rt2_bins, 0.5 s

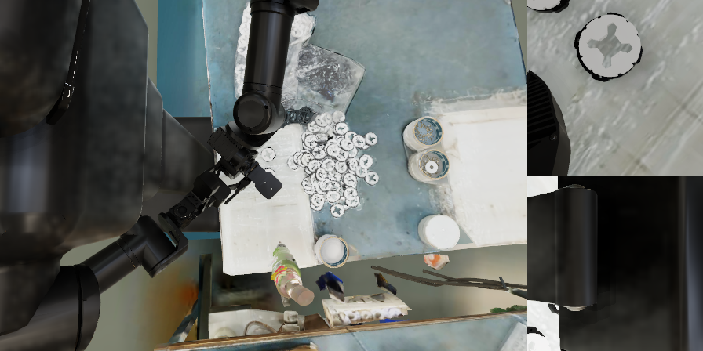R 186 -16 14, 61 61 -50, 71 -71 0, 51. L 184 -15 18, 0 0 -100, -71 -70 0, 52. Camera 245 -121 837, 0 9 -100, 100 0 0

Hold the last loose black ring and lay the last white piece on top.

0 119 119 145 128 128 128 115 131 133 150 128 128 128 111
